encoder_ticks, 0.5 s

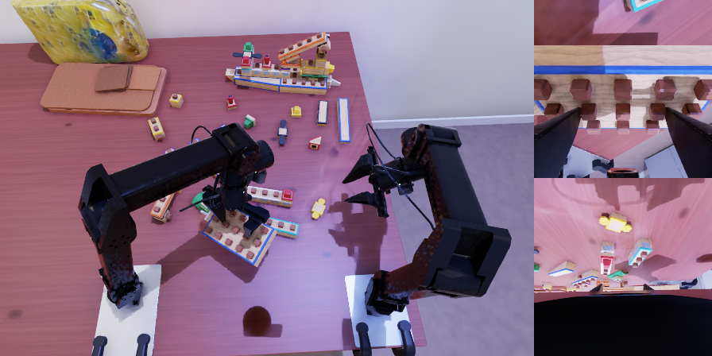R joints -9 86 67 -82 -44 75, 233 -220 155, -3 71 -71, -100 -3 1, 48. L joints -52 109 92 -88 18 -15, 144 44 127, -39 1 -92, -51 -84 20, 77. Camera -110 -43 851, 47 2 -88, 4 -100 0
1941,3027,2814,1113,1549,2902,48,1461,3285,3092,1042,2256,1881,77

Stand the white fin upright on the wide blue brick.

1941,3027,2814,1113,1549,2902,50,1437,3263,3002,1077,2300,1620,36
